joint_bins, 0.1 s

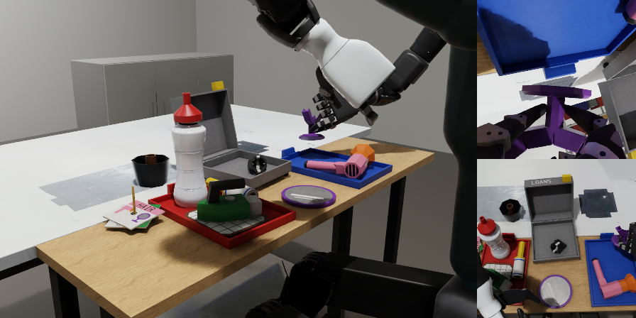R joints -79 -55 126 10 -57 25 -45, 493 -199 75, 70 38 -60, -24 92 30, 16, tips 20 74 203, 16 112 201, 3 69 135, -20 76 137, -43 84 138. L joints -115 49 -123 -34 112 5 45, 229 60 198, 24 -63 -74, -95 1 -32, 60, tips 4 75 186, 9 154 181, 20 97 133, 42 104 129, 65 111 125. Camera -164 746 349, 67 -68 -29, -72 -70 0

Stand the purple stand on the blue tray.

131 127 122 125 107 128 140 0 128 128 128 128 128 128 128 128 128 128 128 128 128 128 128 128 128 128 128 128 128 128 180 128 128 128 128 128 128 128 128 128 128 128 128 128 128 128
